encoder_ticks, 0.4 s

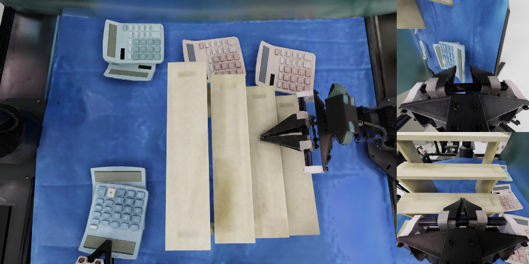R joints 2 -12 68 3 -31 -1, -17 -116 129, -2 92 -40, 100 3 1, 0. L joints -60 33 3 26 92 -61, -254 220 44, 70 -9 -70, -70 10 -71, 37. Camera -142 5 680, 24 4 -97, 1 -100 -4
2072,1908,2823,2079,1700,2032,0,1361,2422,2080,2338,3094,1353,37

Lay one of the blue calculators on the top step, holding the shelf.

2075,1909,2826,2077,1711,2034,0,1367,2423,2092,2338,3091,1353,36
